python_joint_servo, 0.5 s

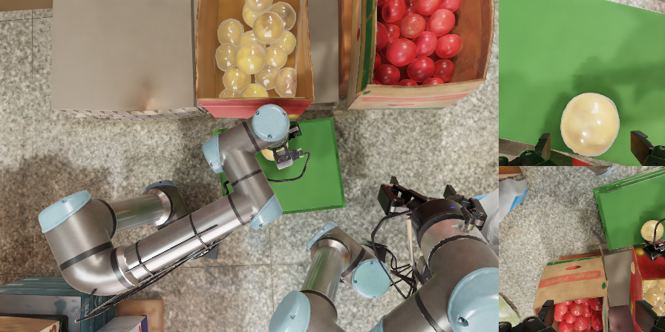R joints 59 -114 48 -49 -77 -28, 261 -226 514, 46 -1 -89, 0 100 -1, 88. L joints 37 -102 102 -90 -90 -82, 349 50 114, 0 0 -100, -48 88 0, 87. Camera 212 4 1205, 5 10 -99, 16 -98 -9
right.servo_j([1.027, -1.987, 0.844, -0.849, -1.343, -0.492])
right.gripper.move(0.088)
left.servo_j([0.642, -1.780, 1.775, -1.570, -1.572, -1.427])
left.gripper.move(0.087)

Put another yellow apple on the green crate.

left.servo_j([0.730, -1.819, 1.472, -1.443, -1.571, -1.125])
left.gripper.move(0.088)
